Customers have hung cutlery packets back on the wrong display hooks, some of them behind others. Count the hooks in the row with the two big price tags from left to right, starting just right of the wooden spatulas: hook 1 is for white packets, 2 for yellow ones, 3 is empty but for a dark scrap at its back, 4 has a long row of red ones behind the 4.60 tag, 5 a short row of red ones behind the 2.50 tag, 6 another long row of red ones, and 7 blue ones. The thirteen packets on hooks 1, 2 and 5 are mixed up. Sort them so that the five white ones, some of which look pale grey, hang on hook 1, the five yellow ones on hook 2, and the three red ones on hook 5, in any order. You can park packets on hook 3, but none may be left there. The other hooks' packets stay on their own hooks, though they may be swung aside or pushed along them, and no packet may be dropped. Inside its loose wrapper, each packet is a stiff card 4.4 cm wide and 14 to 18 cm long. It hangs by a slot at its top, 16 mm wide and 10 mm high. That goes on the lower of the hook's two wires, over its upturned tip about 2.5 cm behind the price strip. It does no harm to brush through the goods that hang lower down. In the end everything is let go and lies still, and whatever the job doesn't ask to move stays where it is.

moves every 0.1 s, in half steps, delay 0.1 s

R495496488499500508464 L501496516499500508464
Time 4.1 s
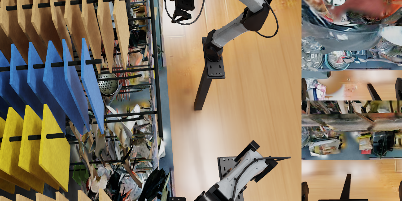C567 R511792467454589499497499600098 L504793273453588496494502600098

R488490473499500516464 L503490532498500518464
R482484452497500530480 L505480559499500532481
R477476440497504540500 L503458581496500548500
R480478458497508534500 L494456566496502544500
R471474463495512536500 L488454565498500548500
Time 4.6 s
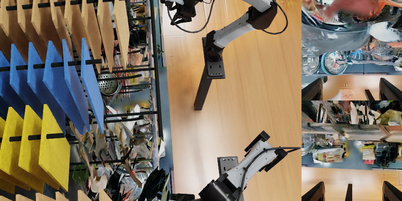C567 R510791457443582495490499600063 L507794282444583495494502600063

R463474463495516540500 L483458563500500550500
R467480467495512532500 L485472553503500540500
R463474465493514538500 L487456561500500546500
R461464466494520544500 L484450565498500552500
R469470467495514538500 L485462555500500542500
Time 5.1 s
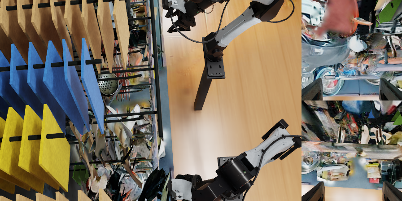C567 R507788448428570493490499599063 L507790295426567494494502600063

R467464467492518541500 L489456555498496546500
R460458470492522547500 L485450553498492552500
R469466469493516540500 L486464543498494542500
R469462469490518543500 L486456541500490546500
R467456465490520549500 L484440543499486554500
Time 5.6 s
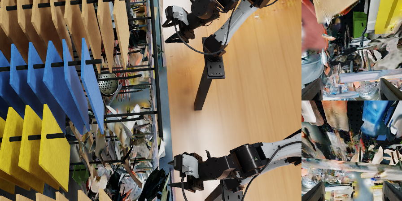C567 R504785437416553491489499599063 L507787311412548498499502600063

R475464468491514539500 L483458537500488544500
R475460468490516543500 L485450535502484548500
R475452468488518549500 L484442527503476556500
R482464470491512539500 L488448525504482549500
R483460466490512543500 L488444525505480553500
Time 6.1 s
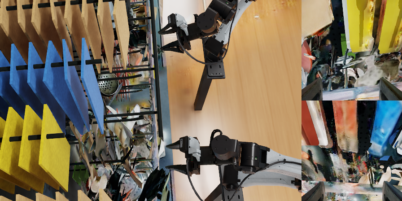C567 R501783427406533492491498600063 L505785326404527503504504600063

R481452462488512549500 L484434521509474559500
R487462469491510539500 L490444525508482551500
R489460463490508541500 L491440529509482553500
R490450457488510547500 L488432527509478559500
R495460465491508539500 L492444527508486549500
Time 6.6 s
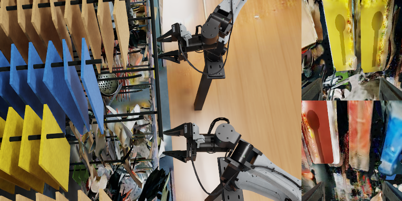C567 R498780418401511493493499600063 L502782336400503499499504600063

R495456463490508541500 L491448533508488549500
R495452465488506541500 L496434526511486553500
R501454470487504539500 L499438530512490549500
R503456470487504537500 L504448526508492543500
R504454474487502537500 L509444509511492537500
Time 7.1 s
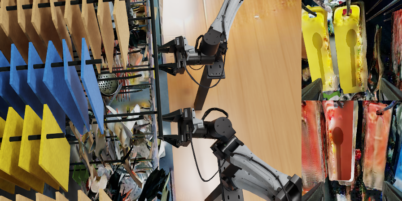C567 R496779408401489494494497600063 L497781348402481497496507600063

R504458478487502533500 L514444501513494535500
R506466482489502529500 L514454501512496529500
R509468489490498523500 L512468499508498521500
R511472489492498521500 L510478497505498514500
R509478487494496520500 L509482493503498508500
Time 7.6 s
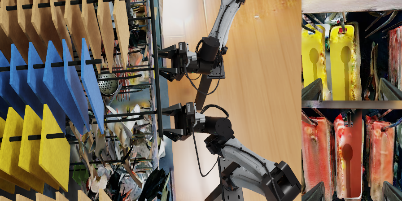C567 R496775403403474498497501600063 L497775350406467494493502600063

R508486481498496518500 L506488497
R506488478501496516500 L504494498
R508486479500496518500 L504494498
R508486483499496514500 L504496498
R507486489499496510500 L504496498
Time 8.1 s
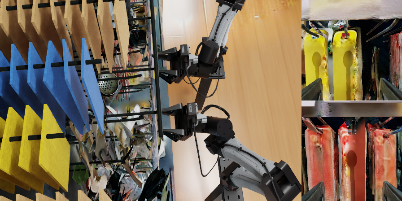C567 R496774401406466499498502600063 L497774350406465494493501600063

R509484493499496508500 L504494498
R507484493499496506500 L504494498
R507488491501496506500 L504494500
R505490490502494504500 L504494498
R505490488502494504500 L504494498
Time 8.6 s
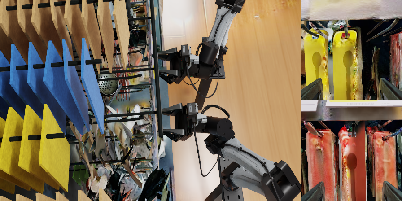C567 R496773401407464499498504600063 L497774350406465494493501600063

R505492488502494504500 L504494498
R505492488504496502500 L504494498
R505494488502496502500 L504496498
R505492490 L504496498
R503492490 L504496498
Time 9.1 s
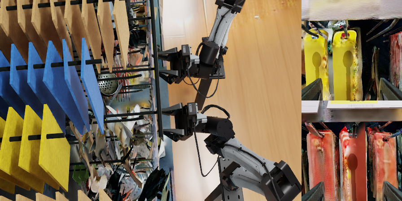C567 R496773400407464499497504600063 L497774350406465494493502600063

R503494490 L502496498
R503494490 L502496498
R503492490 L502496498
R503492490 L502496498
R503492490 L502496498
R503492490 L502496498
R503492490
R503494490
R503496492
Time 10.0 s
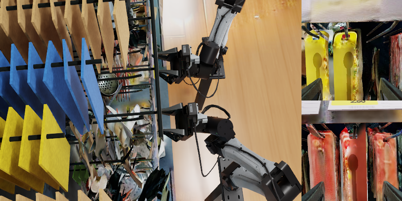C567 R496773400407463499497504600063 L498774350407465493492501600063

R501498494
R500500496
R500500496
R486502499 L486502499
R474506500 L472504496
R449510506 L448508494
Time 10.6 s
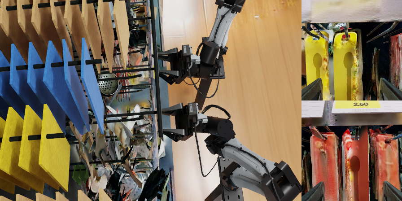C567 R496772400407463497496503600063 L497774349407465493492502600063

R429514510 L426510492
R425516506 L426504498504508502500
R432518496502494498500 L431498504506510505500
R445514491500492498500 L445492509505512506500
R453510492500494500500 L453486508505512506500
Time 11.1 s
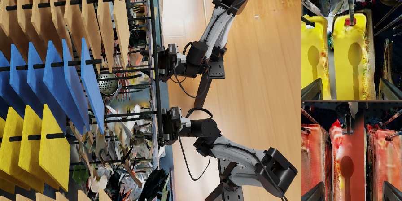C567 R484774402407463499498502600063 L485778346406467491489504599063

R468506493 L471484508507510507500
R470506493 L475482506507508507500
R472504498 L475486506506506505500
R470504499 L472488502506504505500
R476504502 L476488500506504505500
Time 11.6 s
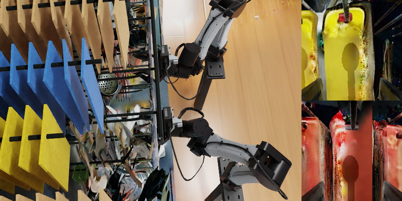C567 R479774401408462497496502600063 L479778347406466493492503600063

R478506500 L478488502506504505500
R478506502 L478488502506504505500
R474506504 L476488500504504504500
R474506504 L476488500504504502500
R480504504 L482488500504504502500
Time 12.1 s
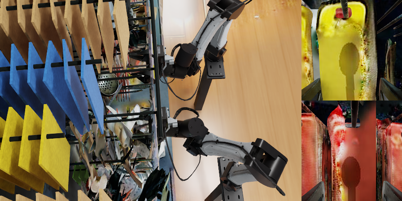C567 R476774400408462496495502600063 L476778347406466493492503600063

R486504503 L488490503504504502500
R490506503 L490496503
R490506505 L490498501
R490506505 L488498501
R492506505 L488498501
R492504505 L488498501
R492504505 L490498501
R492504505 L490498501
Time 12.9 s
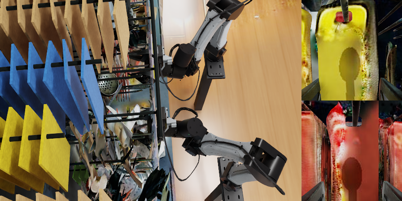C567 R474774400408462496495502600063 L475777347407465494493502600063

R492506505 L492498501
R492506505 L494498499
R492506505 L494498499
R494504505 L494498499
R494502505 L494498501
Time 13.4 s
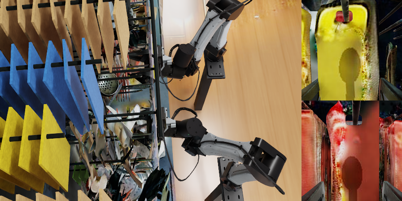C567 R474775400408462496495502600063 L474776347407465494493502600063

R495502506 L494498501
R496502504 L494500501
R496502504 L494500499
R496502504 L494500499
R496502504 L494500499
R496502504 L496500502
R498502504 L496500502
L496502502
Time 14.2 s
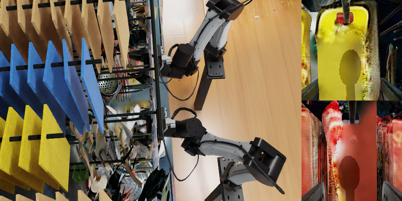C567 R473775400407462496495502600063 L474776347407465494493501600063

L496502502
L496502502
hold
hold
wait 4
R500500500500500500460 L501500494500500500460
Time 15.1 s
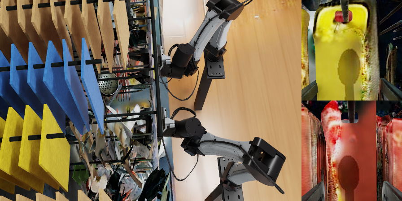C567 R473775401407462497495502600063 L474776347407465494494501600063

R500500500500500500460 L501500490500500500460
R500500500500500500460 L501500492500500500460
R500500500500500500460 L503500494502500500460
R516500503500500500460 L520498500502500500460
R530498505500500500460 L538496503502500500460
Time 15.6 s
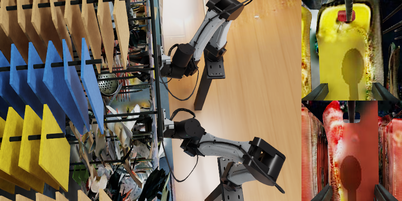C567 R473775401407462497495502600043 L473776346406465495494501600043

R543494508 L552492502
R555492511 L558492501
R555488511 L552494497
R551482510 L551488494498494500490
R543486512 L545492494498494500490
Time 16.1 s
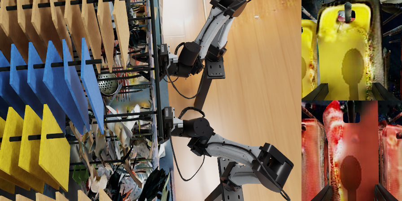C567 R479774401407463496494503600043 L480774347406465496496499600043

R539492511 L541496493498494500490
R535500511 L537502493498494502490
R535502511 L535508495498494500490
R528504525 L521524510496494500490
R520504542 L510532523
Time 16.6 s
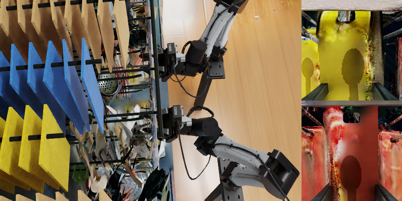C567 R485773401407463496494502600043 L486773348407465495495500600043

R513504563 L500532544
R505502577 L497530558
R501504584 L503506558500494502490
R501510582 L508478549505492506490
R502514570502492498490 L511462535507492509490
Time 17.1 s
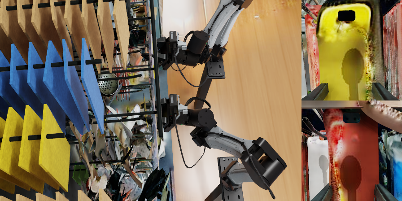C567 R486773414407462500499503600043 L484781360405468498497505600043

R500518566502490498490 L510462523507492507490
R498522564504488496490 L509466515504492504490
R497526562504488496490 L509466513502494502490
R499524534505488494490 L507476509
R498522522503486494490 L504488504
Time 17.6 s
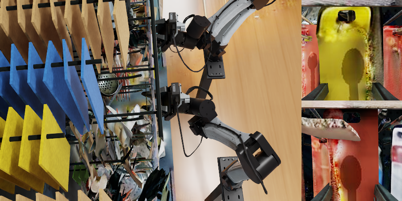C567 R486773434408461503501504600043 L485773367407464495495500600043

R496524518505486494490 L500500502496496498490
R498524528502490496490 L498502502494496495490
R502518524502492498490 L498502502494496497490
R503514514500490498490 L498502502494496497490
R504512504500492498490 L500504502496496498490
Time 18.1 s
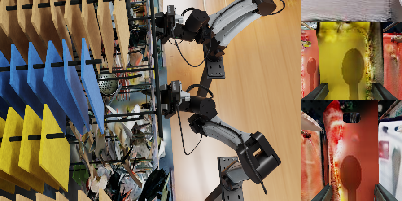C567 R484776441407462500499503600043 L485771367407463495495499600043

R506510505500492500490 L500504502
R505512506500494500490 L498504500
R505510512 L498502498
R505508512 L496502498
R505506512 L494502497
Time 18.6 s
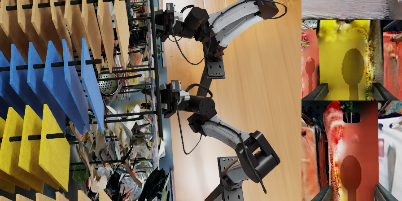C567 R484776444407463498497503600043 L485771368407464494494499600043

R505508508 L496504498
R506508503 L498504498
R506506497 L498504500
R506506497 L500504500
R506506499
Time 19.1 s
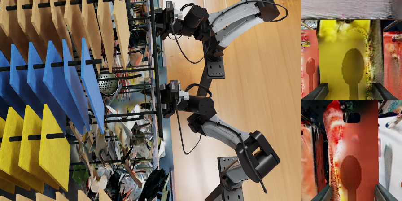C567 R484777446407463497496503600043 L484771368407464494494500600043

R506504501
R506504501
R508504501
R508504501
R506504501
R506506501
R506506501
R506506501 L496502498
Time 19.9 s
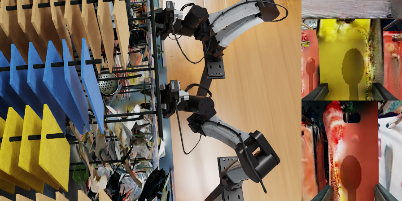C567 R484777446407463497495503600043 L484771368407464494493500600043

R506506501 L494502497
R506506501 L492502499
R506506501 L490502499
R506504501 L488500499
R506502501 L488498499
